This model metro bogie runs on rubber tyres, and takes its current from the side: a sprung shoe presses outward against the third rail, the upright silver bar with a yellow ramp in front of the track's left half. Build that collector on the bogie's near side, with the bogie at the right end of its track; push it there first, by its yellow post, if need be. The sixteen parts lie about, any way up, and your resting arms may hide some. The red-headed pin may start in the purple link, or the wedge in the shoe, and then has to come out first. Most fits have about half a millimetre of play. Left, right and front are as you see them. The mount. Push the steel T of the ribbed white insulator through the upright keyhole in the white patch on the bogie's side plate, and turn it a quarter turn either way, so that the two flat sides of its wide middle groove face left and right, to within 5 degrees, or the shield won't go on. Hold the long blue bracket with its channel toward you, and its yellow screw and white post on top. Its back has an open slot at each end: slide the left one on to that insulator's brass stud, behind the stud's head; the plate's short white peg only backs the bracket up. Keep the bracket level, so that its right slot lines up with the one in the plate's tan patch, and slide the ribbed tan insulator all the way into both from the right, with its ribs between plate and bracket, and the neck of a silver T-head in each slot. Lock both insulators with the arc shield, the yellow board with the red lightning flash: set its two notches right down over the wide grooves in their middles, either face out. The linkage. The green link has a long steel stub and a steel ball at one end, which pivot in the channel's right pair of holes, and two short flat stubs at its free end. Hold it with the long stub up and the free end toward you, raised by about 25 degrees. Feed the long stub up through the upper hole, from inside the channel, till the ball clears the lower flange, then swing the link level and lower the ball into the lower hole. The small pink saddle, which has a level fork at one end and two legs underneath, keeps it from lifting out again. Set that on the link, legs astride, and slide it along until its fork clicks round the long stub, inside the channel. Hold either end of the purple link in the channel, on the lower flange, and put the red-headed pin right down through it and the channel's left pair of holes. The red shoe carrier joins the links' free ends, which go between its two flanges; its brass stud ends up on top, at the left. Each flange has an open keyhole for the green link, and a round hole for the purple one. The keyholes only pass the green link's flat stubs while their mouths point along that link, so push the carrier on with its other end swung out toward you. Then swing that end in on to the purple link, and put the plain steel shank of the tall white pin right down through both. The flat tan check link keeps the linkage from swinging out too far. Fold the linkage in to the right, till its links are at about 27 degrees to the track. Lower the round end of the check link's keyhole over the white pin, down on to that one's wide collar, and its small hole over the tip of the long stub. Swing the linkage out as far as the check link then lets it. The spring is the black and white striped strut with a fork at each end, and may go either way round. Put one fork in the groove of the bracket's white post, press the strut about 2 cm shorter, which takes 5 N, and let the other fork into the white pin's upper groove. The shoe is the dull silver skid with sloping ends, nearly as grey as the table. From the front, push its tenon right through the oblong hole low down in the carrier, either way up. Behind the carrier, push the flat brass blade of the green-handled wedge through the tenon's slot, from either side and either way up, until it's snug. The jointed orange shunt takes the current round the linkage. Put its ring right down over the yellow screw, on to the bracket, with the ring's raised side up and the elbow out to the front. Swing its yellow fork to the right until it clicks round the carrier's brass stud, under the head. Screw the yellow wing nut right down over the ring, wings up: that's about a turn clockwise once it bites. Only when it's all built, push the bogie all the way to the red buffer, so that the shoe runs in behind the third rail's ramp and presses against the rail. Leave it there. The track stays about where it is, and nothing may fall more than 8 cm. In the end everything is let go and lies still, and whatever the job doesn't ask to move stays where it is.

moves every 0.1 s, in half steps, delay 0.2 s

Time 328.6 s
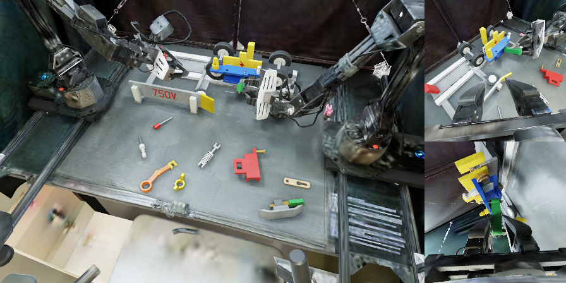C552 R519644414445531578489590457021 L476629414571557542552498414042

R494504503515502495490 L496512499
R492500503515500495490 L497512500
R493502504515500495490 L497510500
R493502504514500497490 L497510500
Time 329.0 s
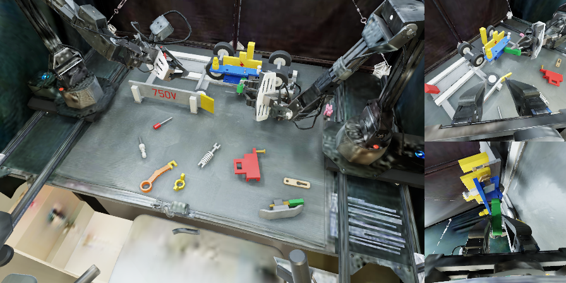C552 R520645414447526580493593465021 L476629414571557542552498414042

R494500503516502498490 L496512502
R496500502516502498490 L497512500
R496498502517500500490 L496512502
R496500502516500498490 L496512502
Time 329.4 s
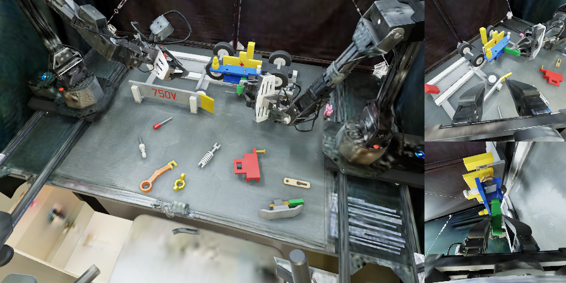C552 R520645415447521582496596473021 L476629414571557542552498414042

R496504502516500498490 L497512500
R496504504514500497490 L497510500
R496504502514500497490 L497510500
R496504502516500498490 L496512502
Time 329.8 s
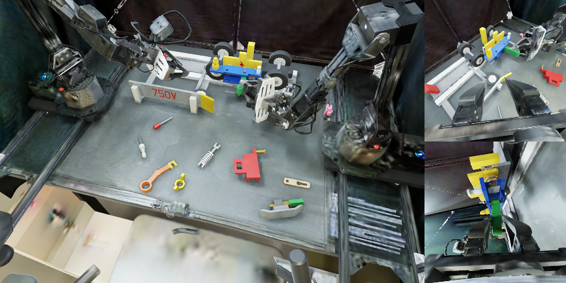C552 R520645416447514584498598483021 L476629414571557542551498414042

R499506501517500497490 L497512500
R497502497516500498490 L496512499
R497502500516500498490 L497510500
R499502504514502497490 L497510500
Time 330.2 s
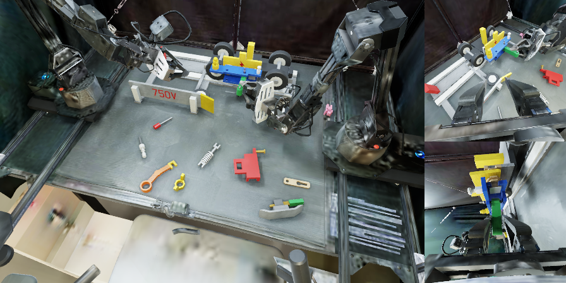C552 R520646416448507585500600492021 L476629414571557542551498414042

R502504510514504497490 L499510499
R502504510510504498490 L496512499
R502500504506502500490 L497512500
R500498500 L496512502
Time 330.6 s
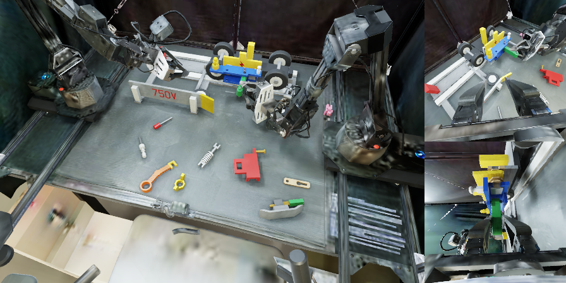C552 R520647417448501586502600500021 L476629414571557542551498414042

L496512499
L496512499
L497512500
L497512500
L496510499
L497510500
L499510499
L496510499
L497510497
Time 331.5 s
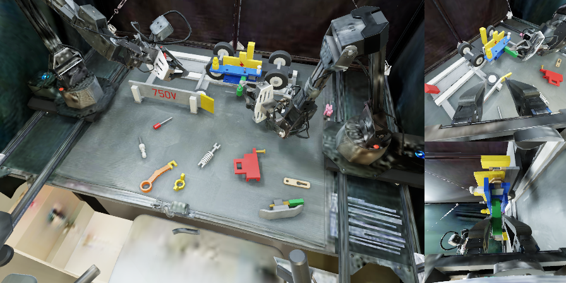C552 R520646417449500586502600501021 L476629414571557542551498414042

L496512502
L497510497
L496512499
L496510499
L497512500
R504506496499498499490 L496512499
R505512491497496497490 L496510499
R507512493 L496512499
R504512493497496497490 L497512500
R504514493496494496490 L496510499
R507514493496496496490 L496512499
R508516494 L497512500
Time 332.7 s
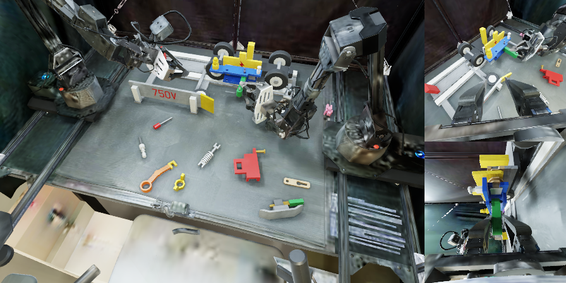C552 R520647416447501585502600500021 L476629414571557542551498414042

R508516494 L497510497
R507516493 L497512500
R505514491 L497512500
R504514493497496494490 L497510497
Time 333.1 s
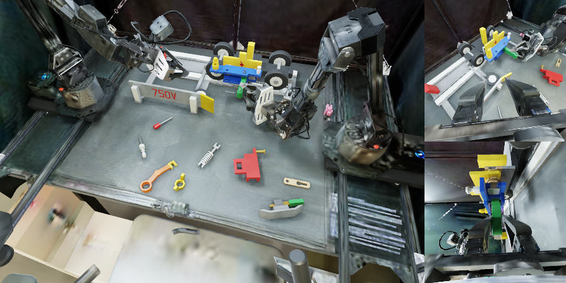C552 R520648416447502585502600499021 L476629414571557542551498414042

R498506496497498500490 L497510500
R497502500 L496510499
R499504499 L499510499
R500506497 L497510500
L497510500
R500504497 L497512500
L497510500
L496510499
L497510500
L497512500
R501504501 L497510500
R500504500 L497510500
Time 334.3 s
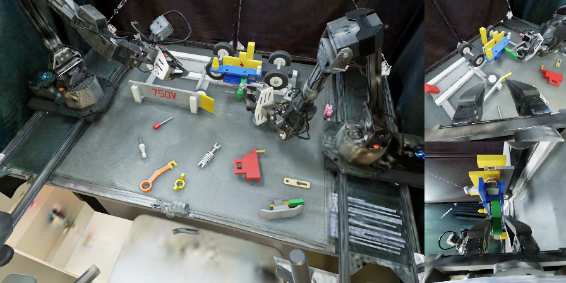C552 R520649416447502585502600499021 L476629414571557542551498414042

R501504499 L497510500
R500504497 L497510500
R500504497 L497510500
L496512502
R501504499 L497510500
R503504500 L497510497
R506504500 L497510500
R504504498500500497527 L497512500
R501502499499500499527 L497510500
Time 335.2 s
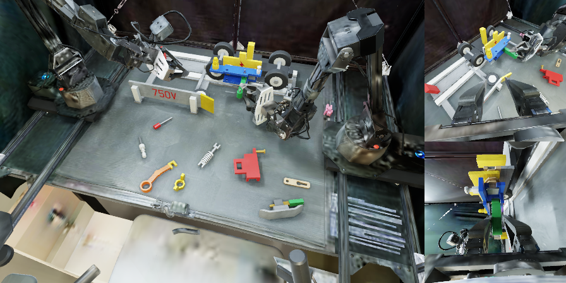C552 R520649416447502585502600499021 L476629414571557542551498414042

R503500500501500499519 L497510500
L496512499
R503498500 L496512499
R504498501 L497510500
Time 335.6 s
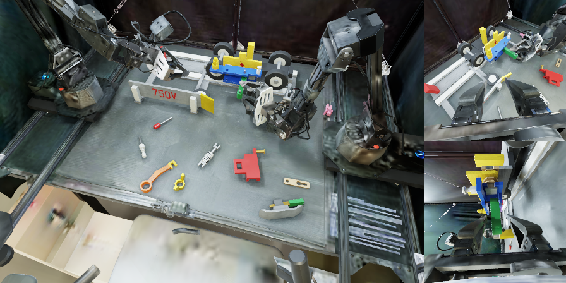C552 R520649416447504585503600498047 L476629414571557542551498414042

R504498498 L497510500
R508492488501500501500 L497510500
R514488477 L497510500
R518488467 L496512499
R520490467 L496512499
R521494475 L497510500
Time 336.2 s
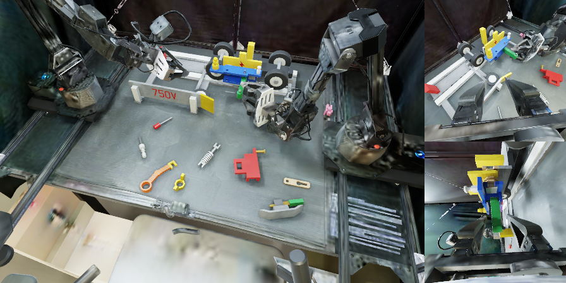C552 R521649413447504585503600497047 L476629414571557542551498414042

R518494484 L497510500
R515494487 L499510499
R514492486 L497510500
R515492487 L497510500
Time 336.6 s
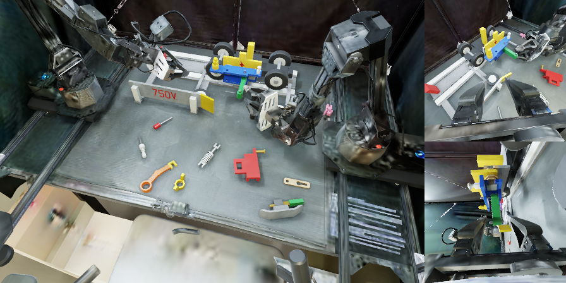C552 R523649410447504585503600497047 L476629414571557542551498414042

R514492486 L497510500
R511498491 L496512499
R506498497 L497508500
R504500501 L496510499
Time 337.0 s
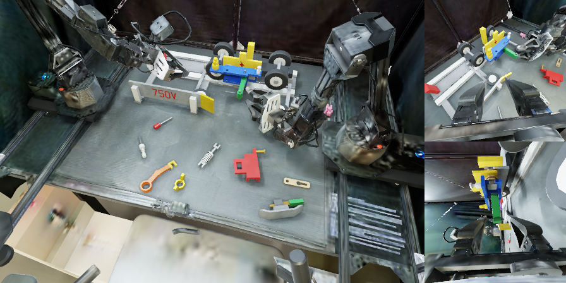C552 R524649408447504585502600497047 L476629414571557542551499414042

R506500500 L496508499
R506500500 L499508499
R506498500 L499506499
R504498501 L499508499
R506500500 L499508499
R506500500 L497508500
R506498503 L499506499
R506500503 L499508499
R506500500 L499506499
R506498500 L499506499
R506498500 L497508500
R506500503 L497508500
R504498501 L499506499
R506500503 L497506500
R506500500 L497506497
R495480485496492510486 L497506500
R486460468491484521486 L499506499
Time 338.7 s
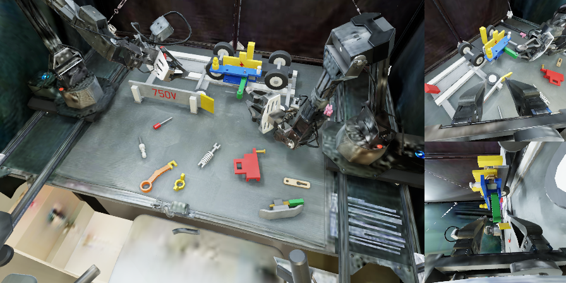C552 R524649408447504585502600497047 L475629414571557542551499414042

R488444461481488532492 L497506500
R498440465474494536500 L497506500
R531466496472524529500 L497506500
R563498527468550519500 L497506500
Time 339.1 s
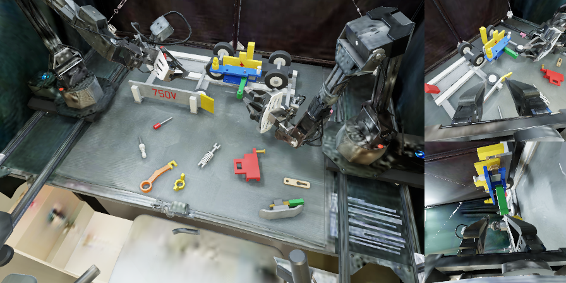C552 R522641402441503581485598486034 L475629414571557542551499414042

R577508543467564521500 L497506500
R578504549467566526500 L497506500
R573496551470564538500 L497508497
R571488553474562544500 L499504499
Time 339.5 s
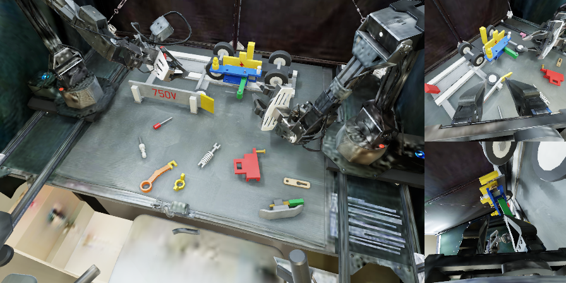C552 R535641409474516595463589475034 L475629414571557542552499414042

R572486552479562549500 L499506499
R576488550481562549500 L499504499
R583496549486564547500
R587502547486568547500
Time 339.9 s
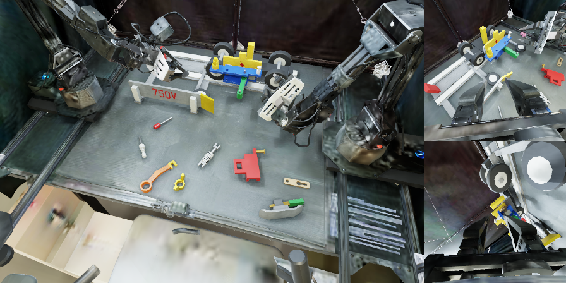C552 R546640417501525597435573481034 L475629414571557542552499414042

R590510539487570546500
R591512532490570546500 L500504497
R588512520494570544500
R587514513497570544500
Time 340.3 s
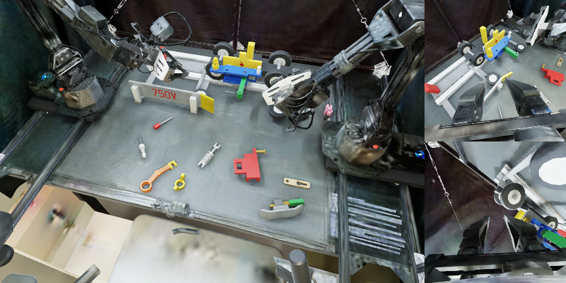C552 R563642424531537587415551508034 L475630414571557542552499414042

R581516505498570542500
R576516501501572542500
R569516494502572541500
R563514489505572541500
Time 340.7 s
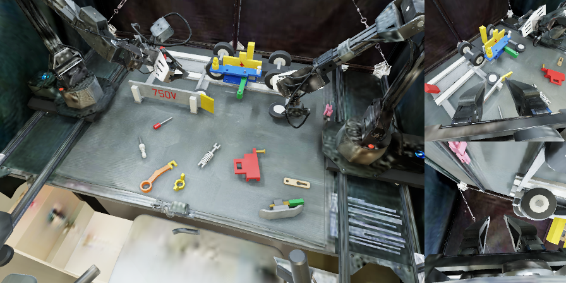C552 R578645426554550568416529545034 L475630414571557542551500414042

R555514483505572541500
R550514482508574541500
R543514478511574538500
R536512476509576537500
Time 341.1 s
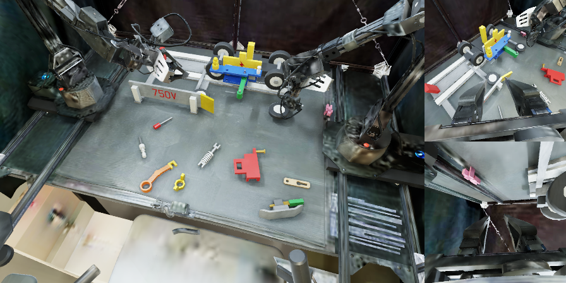C552 R589648423565563543439509579034 L475630414571557542551500414042

R529510478511576535500
R524510478512576534500
R515508478514576532500
R508506480514576532500
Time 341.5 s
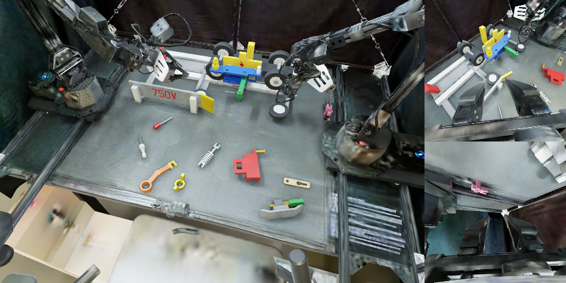C552 R596650419564575517481494598034 L475630414571557542551500414042

R504504484515578531500
R498502487515578531500
R493498493515578528500
R489496497515578528500
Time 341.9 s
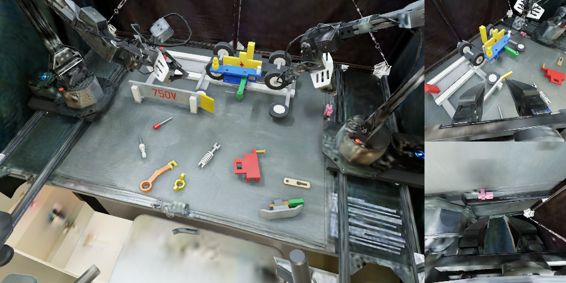C552 R598652415552585496529487595034 L475630414571557542551500414042

R490496502513578527500
R492498506513578524500
R494500506510580521500
R495500509510580521500
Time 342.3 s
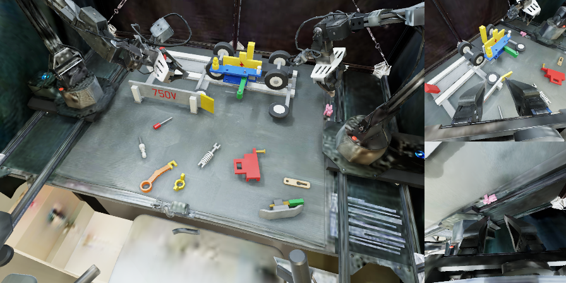C552 R598652413534592482571488570034 L475630414571557542551500414042

R502508504505582518500
R506518500500580514500
R509518503499580513500
R510518504498582514500
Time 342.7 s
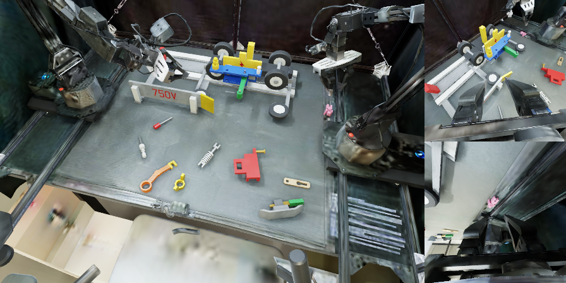C552 R599653414513596474596495528034 L475630414571557542551500414042

R509518508499576513500
R509520508497572511500
R499534499499544507500
R490548490499522504500
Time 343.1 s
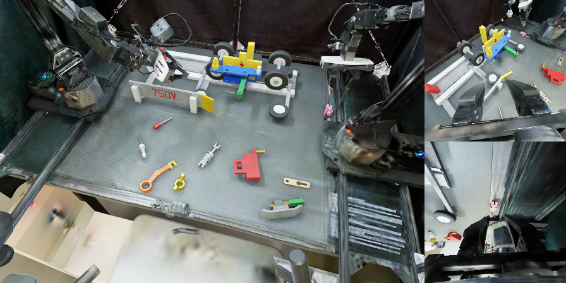C552 R601656415493596473598502482034 L475630414571557542551500414042

R489532495500508503500
R493508504504504501500
R496498504
hold
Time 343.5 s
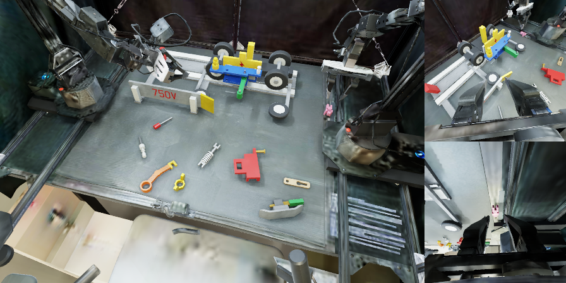C552 R600661415489596475596504473034 L475630414571557542551500414042

hold
hold
hold
R496518493497502500500
R494534486
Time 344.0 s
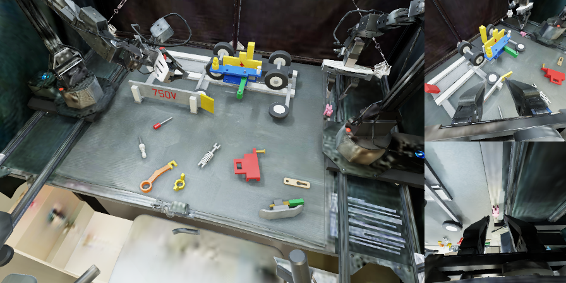C552 R600661415489596476596504473034 L475630414571557542551500414042

R495532485496500502500
R495532485
R494530489
R494530489
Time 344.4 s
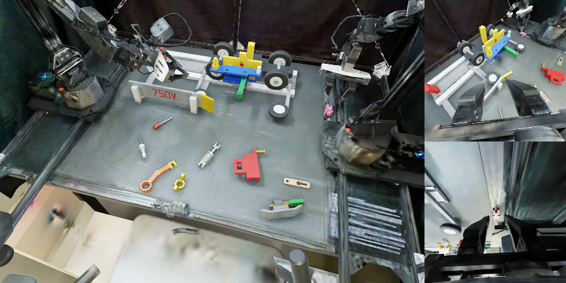C552 R600666413488596476596504472034 L475630414571557542551500414042

R496520490
R497518492
R497518489
R497518492
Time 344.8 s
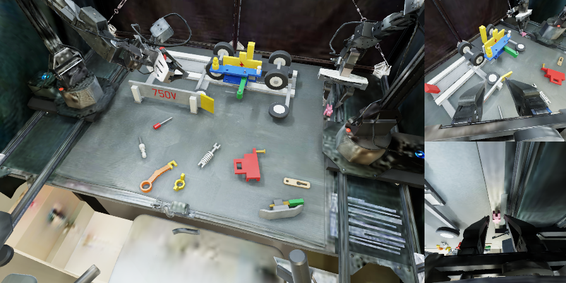C552 R599669413488596476596504472034 L475630414571557542551500414042

R497514492
R499504499501498501500
R499498504504498501500
hold
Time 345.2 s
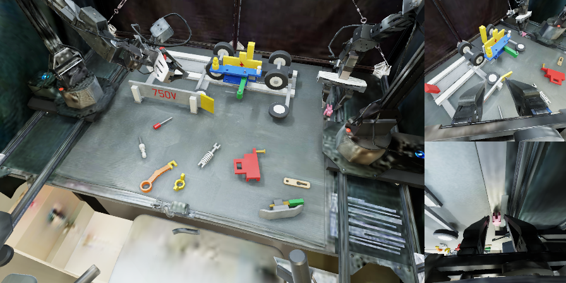C552 R599671412488596476596505472034 L475630414571557542551500414042

hold
hold
hold
hold
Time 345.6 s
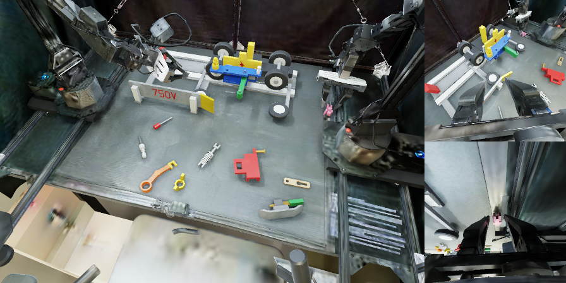C552 R599670413488597478596505472034 L475630414571557542551500414042

hold
hold
hold
R500500500500500500473
R500500500500500500473
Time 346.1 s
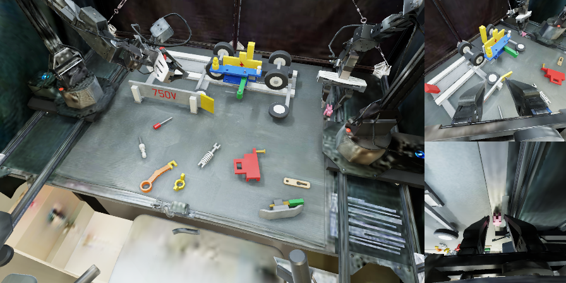C552 R599671413488597477596505473034 L475630414571557542551500414042

R501500499500500500486
R500500500500500500490
R500500500500500500490
R500500500500500500490
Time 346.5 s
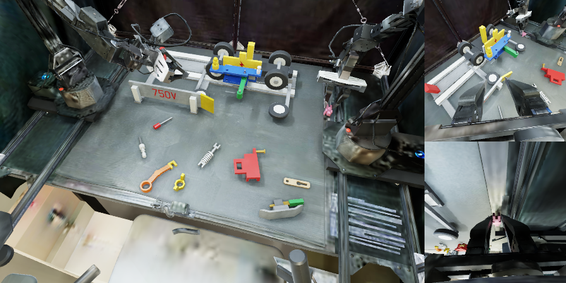C552 R599671412488597477596506473018 L475630414571557542551500414042

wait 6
R500476506
R500452511503500500490
R498418514
R496396513
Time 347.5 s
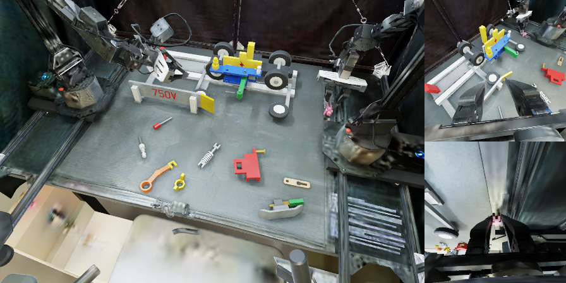C552 R598668412488596477596506473018 L475630414571557542551500414042

R490374502503502500490
R486362492
R487360473
R488362458
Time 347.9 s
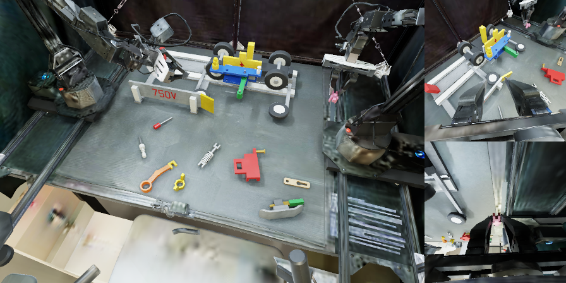C552 R597648411487597478596506472018 L475630414571557542551500414042

R478380460502500504490
R467396465503498508490
R442424480503498517490
R422444489502498521490
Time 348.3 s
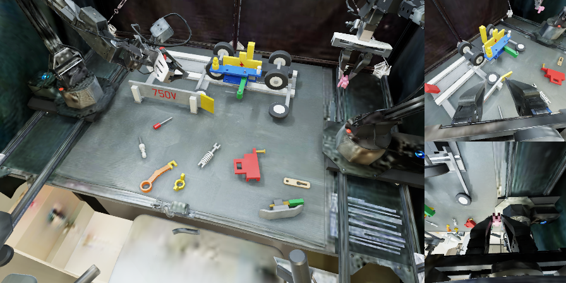C552 R593627404485596478596508472018 L475630414571557542551500414042

R395476505498500528490
R376500514495500534490
R359504518492504540490
R353502512491508541490
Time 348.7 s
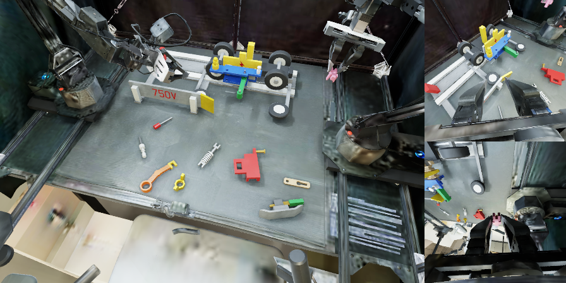C552 R577622403470593478593523472018 L475630414571557542551500414042

R350498498485512539490
R350494492481516537490
R352492481474518536490
R352490475470522535490
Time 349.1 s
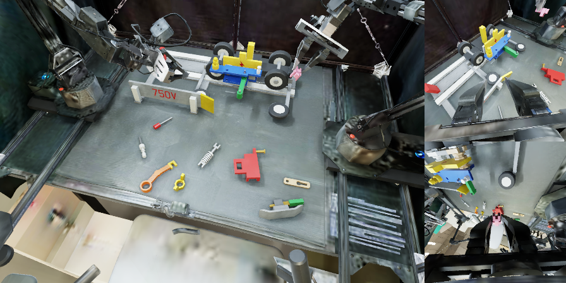C552 R551622403448581474583542465018 L475630414571557542551500414042

R354488468465526531490
R355488464460528528490
R362494457454532522490
R369500455451536517490
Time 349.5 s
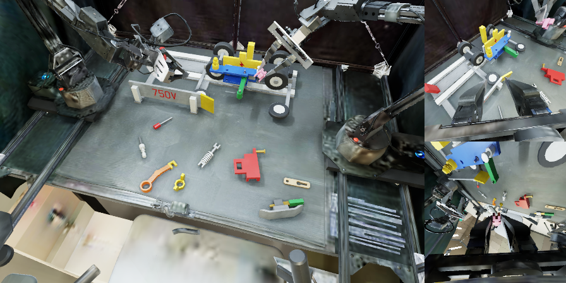C552 R522621397427561469565547441018 L475630414571557542551500414042

R381510451448536508490 L516482498499492507500
R393518450448538503490 L531462494497484511500
R408532451448538494490 L545444473491480527500
R418538450449538490490 L547438454483480541500
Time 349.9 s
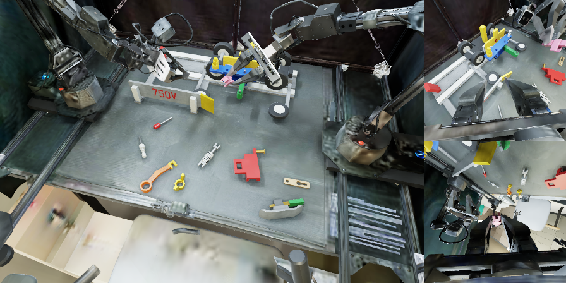C552 R504622389418549469549531419018 L477628413567560544554502416042

R437544453456534488490 L541442423473492552500
R452546457463530487490 L530446402465506555500
R475524474477518492490 L521446388460522550500
R488502486489508497490 L514444384457532545500
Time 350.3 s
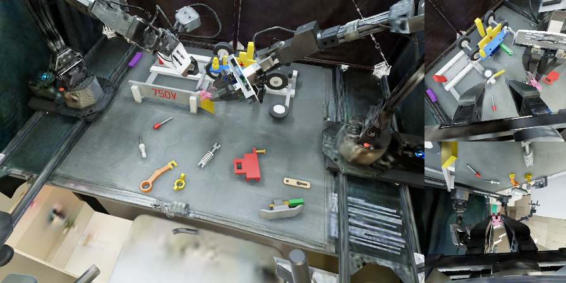C552 R492630381415547474531505405018 L484619401543581539555510417042

R496494496 L510450396458536535500
R497494500 L509458409464536526500
R497494500 L509492447476522516500
R499496499 L508524480487510507500
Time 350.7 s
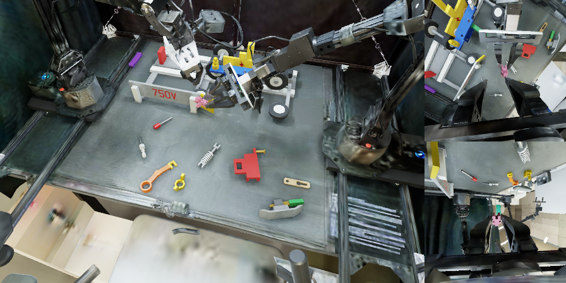C552 R491631379415547475528500404018 L485613381524597510532502405042

R499496499 L505526491494504503500
R497494500 L501520493
R497492500 L498510496
R497494500
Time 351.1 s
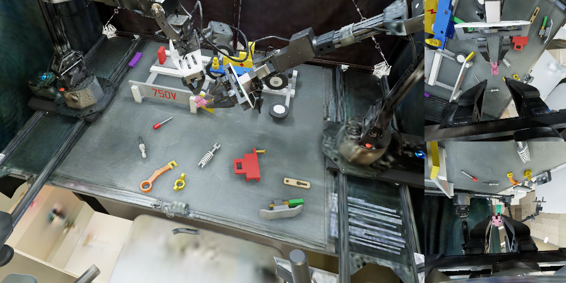C552 R491631379415547475528500404018 L486617378521598507529500404042

R499496499
R499496499 L500496497
R499494499
R499494499
R497494497 L499496499
R499496499
R499494499
R497494500
R499494499
R499494499
